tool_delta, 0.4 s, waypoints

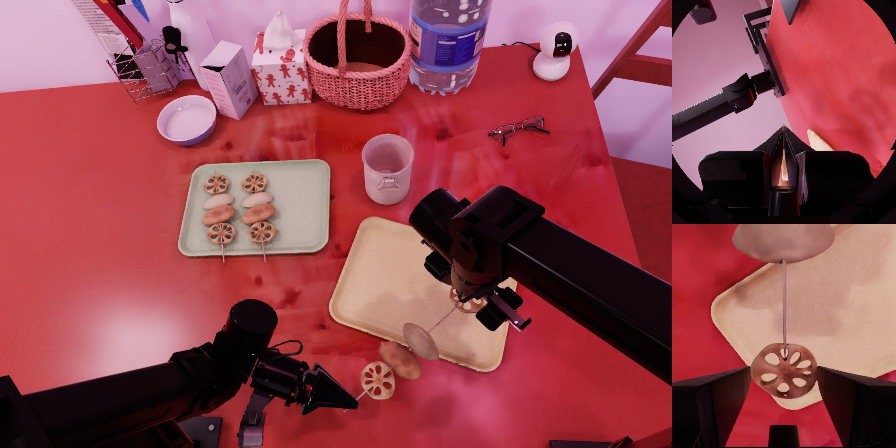R 139 647 231, 11 99 8, -63 1 78, 54. L -40 680 89, 90 31 -31, -18 91 38, 1. Camera 778, -8 87 49, 100 9 0

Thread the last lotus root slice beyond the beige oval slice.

R530499500500500501496 L500501500500500500499
